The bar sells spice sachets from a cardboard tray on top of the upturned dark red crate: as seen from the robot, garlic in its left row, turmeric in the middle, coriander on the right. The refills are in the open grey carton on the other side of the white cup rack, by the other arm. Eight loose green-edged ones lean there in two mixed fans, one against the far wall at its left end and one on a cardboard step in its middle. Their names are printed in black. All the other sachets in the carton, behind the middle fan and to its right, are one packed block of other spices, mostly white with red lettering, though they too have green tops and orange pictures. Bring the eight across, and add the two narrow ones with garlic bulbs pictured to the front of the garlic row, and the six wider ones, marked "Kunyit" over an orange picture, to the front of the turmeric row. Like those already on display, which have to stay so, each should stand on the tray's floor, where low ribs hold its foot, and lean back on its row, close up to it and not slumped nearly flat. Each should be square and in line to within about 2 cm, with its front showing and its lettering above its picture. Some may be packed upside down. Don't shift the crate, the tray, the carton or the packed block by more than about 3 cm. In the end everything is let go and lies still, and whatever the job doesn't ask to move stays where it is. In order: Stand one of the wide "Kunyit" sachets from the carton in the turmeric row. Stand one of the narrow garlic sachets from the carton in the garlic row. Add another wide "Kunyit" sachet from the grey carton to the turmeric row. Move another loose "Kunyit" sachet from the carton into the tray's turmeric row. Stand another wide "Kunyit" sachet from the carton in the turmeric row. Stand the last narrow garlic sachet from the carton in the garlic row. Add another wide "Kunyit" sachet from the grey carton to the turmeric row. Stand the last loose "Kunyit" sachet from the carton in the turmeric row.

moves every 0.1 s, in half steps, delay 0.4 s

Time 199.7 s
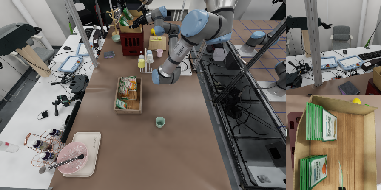C556 R454638628534594500594466498001 L471637529414544526529500596089

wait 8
L494510494500500498500
L479544475496500494500
L456592443490500486500
L429650396485498478500
L405704341479496469500
L420674360483496473500
L412702307481492467500
L435650348487494474500
L429682286485490464500
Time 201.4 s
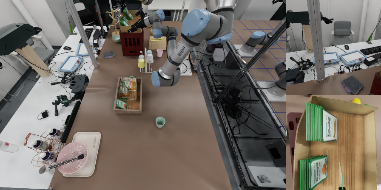C556 R454639628534594500594466498001 L466646523416549525529502596089

L447636332489492472500
L444670260487486462500
L460628309491488472500
L466656235491484462500
L479618291493486470500
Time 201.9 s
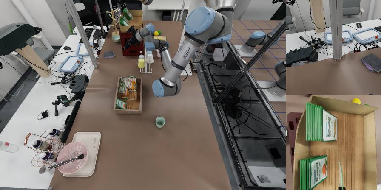C556 R454639628534594500594466498001 L453677494426565516527507596089

L491640222495482462500
L499604284497484470500
L517618225499480464500
L519586289501484472500
L540594243503480466500
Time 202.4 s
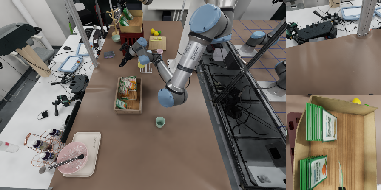C556 R454639628534594500594466498001 L448696464436576509522508597089

L536568305503484474500
L555570274505480470500
L571566268505478468500
L560552314505482476500
L563544328505482478500
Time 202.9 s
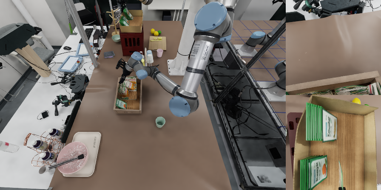C556 R454639628534594500594466498001 L450713424451587502513505599089

L552532370505486482500
L537520411504490488500
L524512445502494492500
L513506472
L508504486
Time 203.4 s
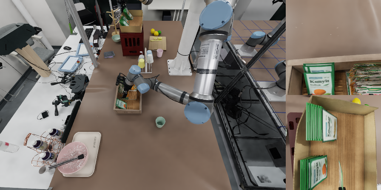C556 R454639628534594500594466498001 L459722395463593500504501600089

L504502494
L502500496
hold
hold
hold
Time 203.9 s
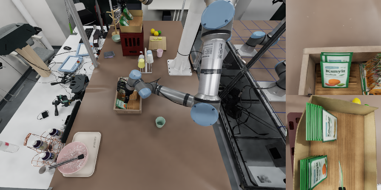C556 R454639628534594500594466498001 L462723389466594500502500600089

hold
R502508502 L494510500
R502516502 L488522498
R502526502 L482532499
R504534500 L480538499
R504538500 L478542499500502498500
R504532498 L482536501
R504532500 L480536501
R502534500 L482538501
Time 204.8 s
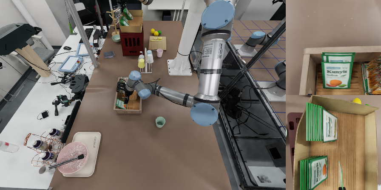C556 R454640628534594500594466498001 L461725388466594500501500600089

R502536500 L480540501
R502538500 L480542501
R504536500 L480540501
R504534500 L480536501
R502532498 L484534501
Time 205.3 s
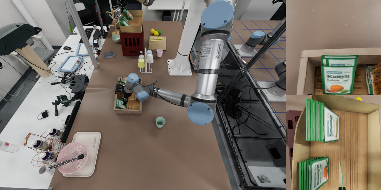C556 R454644628534594500594466498001 L458731387467594500502500600089

R500532498 L486532502
R500532498 L488530502
R498530500 L490528502
R498528500 L490526502
R498526500 L492524502
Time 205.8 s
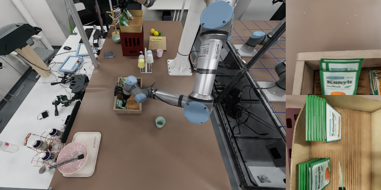C556 R454649628534594500594466498001 L455736387467594500502500600089

R498526500 L492522502
R500524500 L494520502
R500522500 L494518502
R500520500 L494516502
R500518500 L496514504
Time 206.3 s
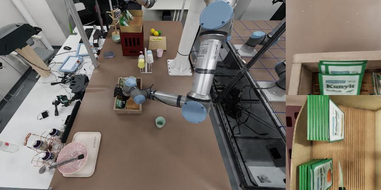C556 R454653628534594500594466498001 L453740387467594500502500600089

R500516500 L496514504
R500516500 L496512504
R500514500 L496512502
R500514500 L496510502
R500514500 L496510502
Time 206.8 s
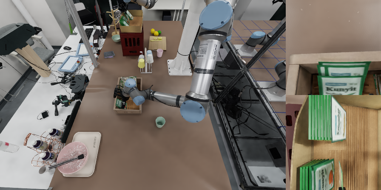C556 R454655628534594500594466498001 L453743387467594500502500600089

R500514500 L498510502
R500514500 L498510502
R500512500 L498510504
R500512500 L498510504
R500512500 L496508504
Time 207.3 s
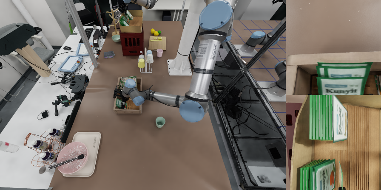C556 R454657628534594500594466498001 L452744387467594500502500600089

R500512500 L496508502
R500514500 L496508502
R500512500 L498508502
R500510500 L498506502
R500508500 L500504504
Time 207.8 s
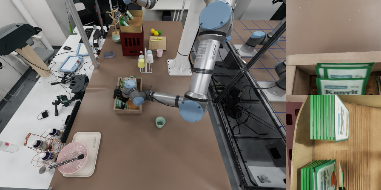C556 R454658628534594500594466498001 L452745387467594500502500600089

R500506500 L500504504
R502504502
hold
hold
hold
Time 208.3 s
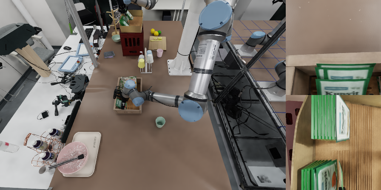C556 R453659628534594500594466498001 L451746387467594500502500600089

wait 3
R500498498500500500524 L500500500500500498461
R500500498500500500524 L500500500500500498461
R498500500500500500524 L500500498500500498461
R498500498500500500524
R498500500500500500512 L500498496500500500473
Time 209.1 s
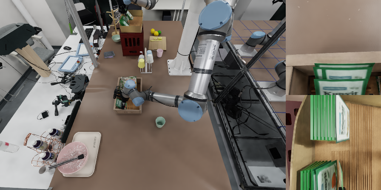C556 R454660628534594500594466498001 L451747388467594500502500600089

L500498496500500500475
R494488498 L504490496500500500475
R490478498 L508480496500500500475
R486466498 L512472498
R484460501 L514468498
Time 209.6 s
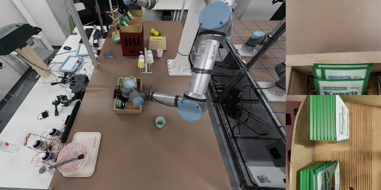C556 R454660628534594500594466498025 L452747388467595501502500600075

R488464502 L512462498
R490470502 L510458498
R494476502 L506454496
R496478500 L504450496
R496480500 L504450496
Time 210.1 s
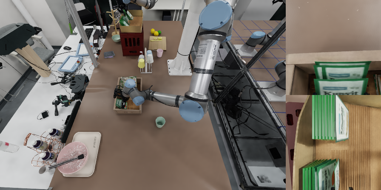C556 R453657628535594500594465498025 L453744388467595501503500600075

R496482500 L504448498
R496484500 L502454498
R496484502 L502454498
R498484502 L502454498
R498484502 L502452496
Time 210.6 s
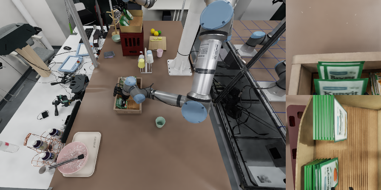C556 R452654628535594500594465498025 L454738388467595501503500600075

R498482502 L502450496
R498482500 L502450496
R496484500 L504452498
R496484500 L504454498
R496488500 L502466498
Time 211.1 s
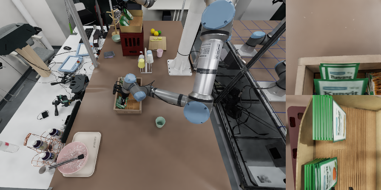C556 R452651628535594500594465498025 L454730388467595501503500600075

R498488502 L502468498
R498490502 L502472498
R498490502 L502472498
R498490500 L502472496
R498488500 L502472496
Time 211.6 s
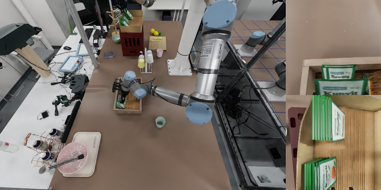C556 R452650628535594500594465498025 L454724388467595501503500600075

R498490500 L502474496
R496490500 L502476498
R496490502 L502478498
R496492502 L502480498
R498492502 L502482498
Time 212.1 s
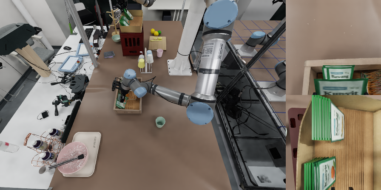C556 R452649628535594500594465498025 L454720388467595501503500600075

R498492502 L502484498
R498492500 L500486498
R498492500 L500488498
R498494500 L500488496
R498494500 L500488498
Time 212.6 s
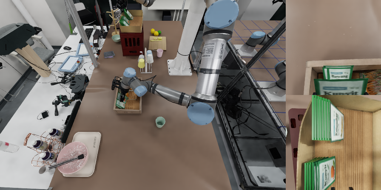C556 R452648628535594500594465498025 L454717388467595501503500600075

R498494502 L500488498
R498494502 L502488498
R498494502 L502488498
R498496500 L502488498
R498496500 L502490498
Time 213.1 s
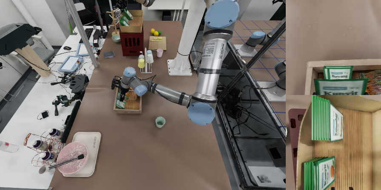C556 R452647628535594500594465498025 L454716388467595501502500600075

R498496500 L502490498
L500490498
L500490498
L500492498
L500492498
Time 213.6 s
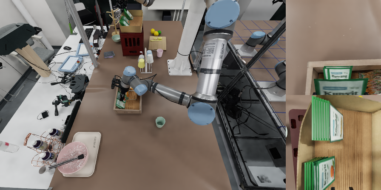C556 R452647628534594500594466498025 L455715388467595501503500600075

L500494498
L500496498
hold
hold
hold
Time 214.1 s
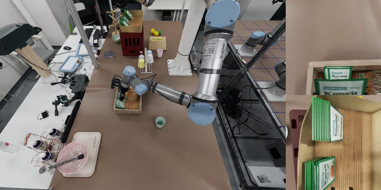C556 R451646628534594500594466498025 L454713387467595501503500600075

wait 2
L496496510500502502490
L483492541498504506490
L465482589494510512490
L447472650491516520490
L435456714489522530490
L431438776489526538490
L447446730493520532490
L459428771495522538490
L476444701497516528490
L488420753499520536490
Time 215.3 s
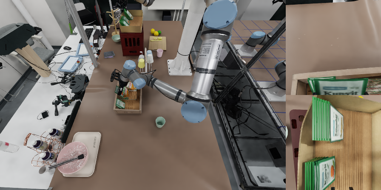C556 R451646628534594500594466498024 L447709407458591500510505599075

L496436694501514526490
L510406750503518536490
L512424694503514526490
L530392745507516536490
L528414689507512526490
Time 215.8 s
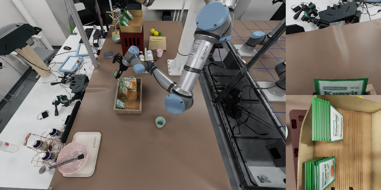C556 R451646628534594500594466498024 L442699443443582503519510598075

L549380733511514534490
L542404677511510526490
L565370712515510532490
L585342729519510535490
L574368686517508529490
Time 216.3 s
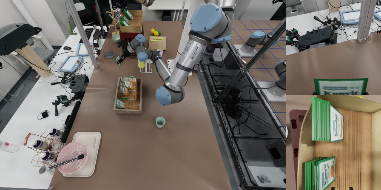C556 R451646628534594500594466498024 L444687472432573509524511596075

L588348689521506531490
L594344673521506529490
L597340661523504527490
L590352635521502525490
L573384600519502517490
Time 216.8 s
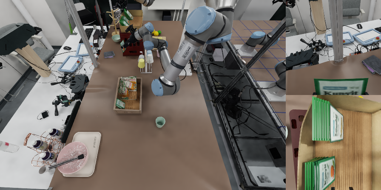C556 R451646628534594500594466498024 L455666506421558519528507596075

L550422564512500512490
L529454537508500506490
L517476519
L508488510
L504496506
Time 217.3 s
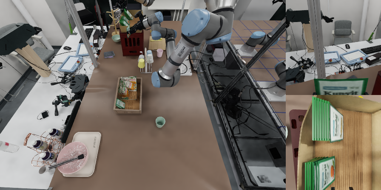C556 R451646628534594500594466498024 L466646526415546525529502596075

L504498504
L502500502
L502500502
hold
hold
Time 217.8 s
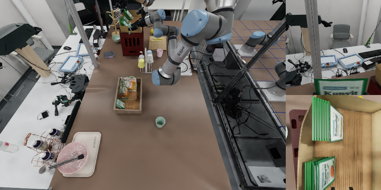C556 R452646628534594500594466498024 L469642529414544526529500596075

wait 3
R500498494
R497498474502502502500
R496496444506502504500
R493492404510504508500
R494488366514506512500
R497484330517508517500
R503480296517510521500
R513474269515512526500
R524468249513514528500
R522472303509512522500
R533468295505514524500
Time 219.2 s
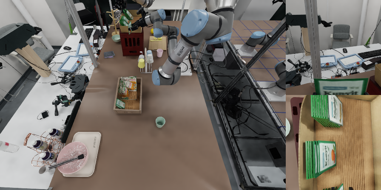C556 R451645610529595505595471493024 L469642529414544526529500596075

R543464289501514524500
R555456270499518526500
R566450262495518528500
R575444267491520526500
R577444285489520524500
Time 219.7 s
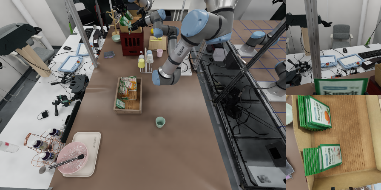C556 R453642580519598509597482485024 L469642529414544526529500596075

R574446312489518520500
R563452346489516516500
R548462388490512512500
R532474429494506508500
R519484459496504504500
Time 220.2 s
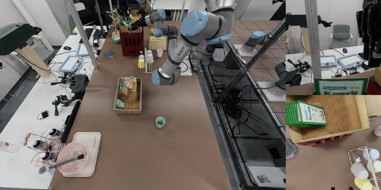C556 R464634543505600504597496475024 L469642529414544526529500596075

R511492478
R506494488
R502496494
R502496496
hold
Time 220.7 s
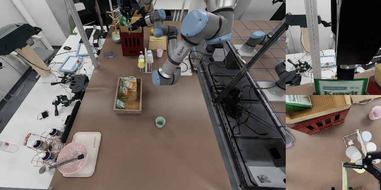C556 R470630530501600501596499471024 L469642529414544526529500596075

R500510498
R500520498
R500528498
R498534500
R498534502
R500532502
R500524502
